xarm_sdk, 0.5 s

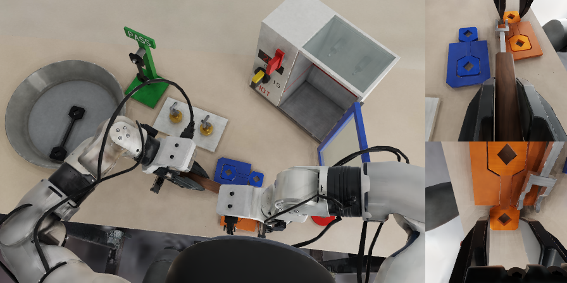R 188 -44 13, -2 1 -100, 100 3 -2, 27. L 226 83 41, -14 -80 -58, -99 17 0, 18. Camera 72 32 681, 34 7 -94, 19 -98 0
right.set_servo_cartesian([188.4, -43.6, 13.3, -178.9, -0.7, 91.9])
right.set_gripper_position(288)
left.set_servo_cartesian([226.1, 82.5, 40.7, 179.6, -54.2, -99.2])
left.set_gripper_position(188)

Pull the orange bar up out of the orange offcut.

right.set_servo_cartesian([189.9, -43.8, 29.6, -178.9, -0.7, 91.9])
right.set_gripper_position(0)
left.set_servo_cartesian([227.9, 86.7, 40.3, 179.2, -53.5, -98.1])
left.set_gripper_position(0)
